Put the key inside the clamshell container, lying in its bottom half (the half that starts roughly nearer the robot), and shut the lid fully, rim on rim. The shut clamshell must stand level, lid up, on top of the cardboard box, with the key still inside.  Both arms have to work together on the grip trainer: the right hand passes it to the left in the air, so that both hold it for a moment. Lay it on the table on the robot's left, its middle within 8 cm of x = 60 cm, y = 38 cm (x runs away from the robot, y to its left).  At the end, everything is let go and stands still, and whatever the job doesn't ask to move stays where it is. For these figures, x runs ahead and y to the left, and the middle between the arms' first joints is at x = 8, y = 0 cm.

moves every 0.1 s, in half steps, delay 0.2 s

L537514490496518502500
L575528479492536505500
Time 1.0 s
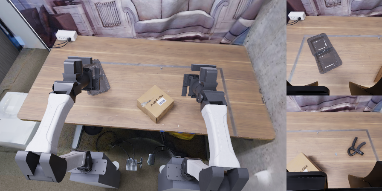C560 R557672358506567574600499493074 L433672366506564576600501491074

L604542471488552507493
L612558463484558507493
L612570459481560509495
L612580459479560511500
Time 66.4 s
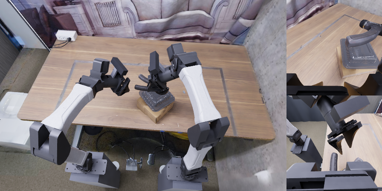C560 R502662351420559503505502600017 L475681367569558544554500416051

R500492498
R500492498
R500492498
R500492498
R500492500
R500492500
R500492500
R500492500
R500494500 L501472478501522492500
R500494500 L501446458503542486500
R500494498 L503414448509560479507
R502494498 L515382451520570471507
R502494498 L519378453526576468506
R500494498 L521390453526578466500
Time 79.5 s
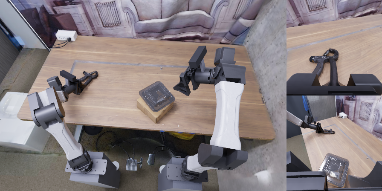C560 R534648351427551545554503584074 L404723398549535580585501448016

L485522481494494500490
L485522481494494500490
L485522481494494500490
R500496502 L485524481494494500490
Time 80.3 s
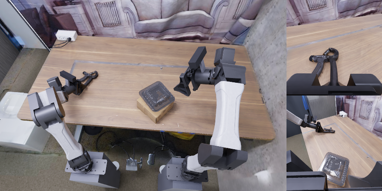C560 R535649351428552545554502584074 L404723398549536580585500448016

R500496502 L485518485496496500490
R500496502 L485518485
R500496502 L485518485496496500490
L487516489
L494512494
L498508496
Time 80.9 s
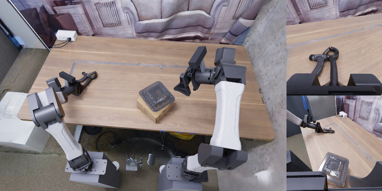C560 R535648351428552546554501584074 L403724397548536580586500449016

L500504498
L500504498
L500504498
L500504498
L500504498
L500504498
L500504498
L500504498498498500529
L500504498498498500529
L500504498498498500526
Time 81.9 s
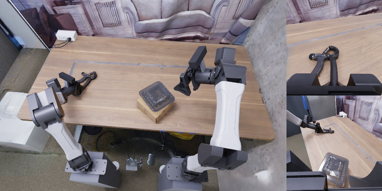C560 R535648351428552546554501584074 L403725396548537580586500449017

L498496502500500500505
L498494504
L498494506
L496492506
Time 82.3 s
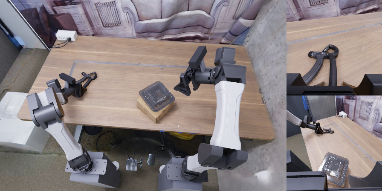C560 R535648351428552546554501584074 L403726395547538579586499449044

L496492506
L492458497
L487424487
L481390483506500502500
L473360490516500507500
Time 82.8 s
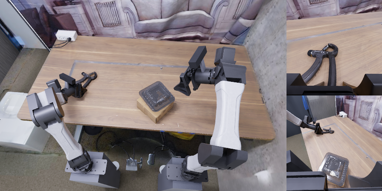C560 R535648351428552546554501584074 L403727393548540578586495450044

L467340486523504511513
L461334479525506512513
L452336465527508514523
L449338457527508514515
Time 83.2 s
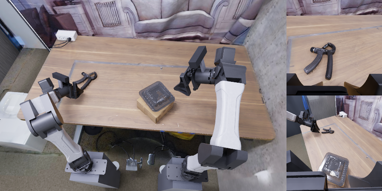C560 R535648351428552546554501584074 L400715385547544577588488453055

L464372478529510516509
L480402505529510518500
L497432516523510515500
L501446514519508511500
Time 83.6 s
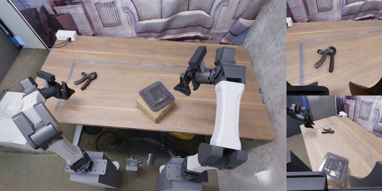C560 R535648351428552546554501584074 L393700377546542578588490454075

L501446516517508511500
L501446514517506511500
L499446514517506511500
L499446516517506509500
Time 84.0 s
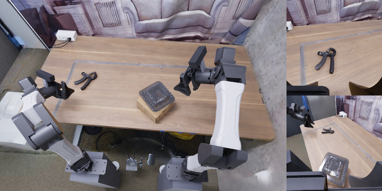C560 R535648351428552546554501584074 L393700377547541578587492452075

L499446516517506509500
L499446516517506509500
L499446516517504511500
L499446516517504511500
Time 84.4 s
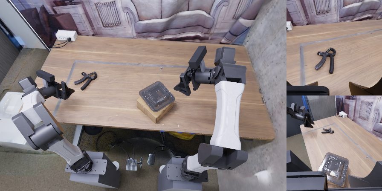C560 R535648351428552546554501584074 L393700377547540578587492452075

L499446514515504511500
L499448514515504509500
L499448514515504509500
L499448514515504509500
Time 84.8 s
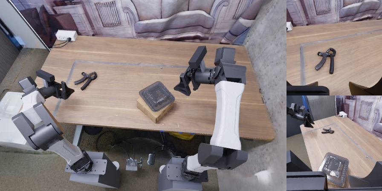C560 R535648351428552546554501584074 L393699377547540578587492451075

L499448514515504509500
L499448514515504509500
L499448514515504509500
L499450514515504509500
L501462510513504507500
L502482506506504504500
L502494504
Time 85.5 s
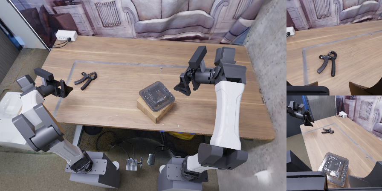C560 R535648351428552546554501584074 L392695378547538580587497451075

L500496504
L500496504
hold
hold
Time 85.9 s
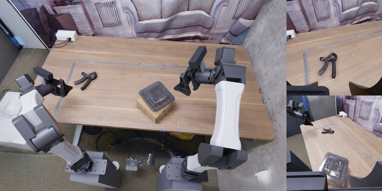C560 R535648351428552546554501584074 L392693378547537580587499450075

hold
hold
hold
hold
L502504500
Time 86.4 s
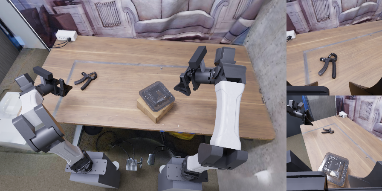C560 R535648351428552546554501584074 L392692379547537580587499450075

L500504500
L500504500
L500504500
L500504500
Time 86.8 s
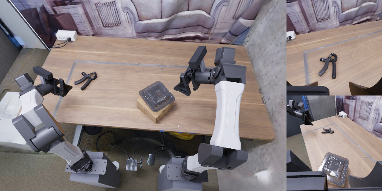C560 R535648351428552546554501584074 L392692379547537580586500450075

L500504500
L500504500
L500504500
L500504500
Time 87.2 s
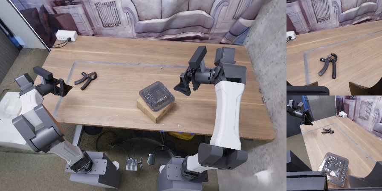C560 R535648351428552546554501584074 L392692379547537580586500450075

L500504500
L500504500
L500504500
L500504500
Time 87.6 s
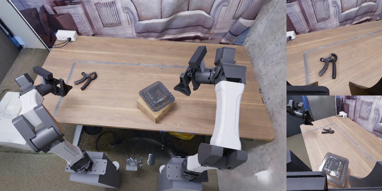C560 R535648351428552546554501584074 L392692379547537580586500450075

done
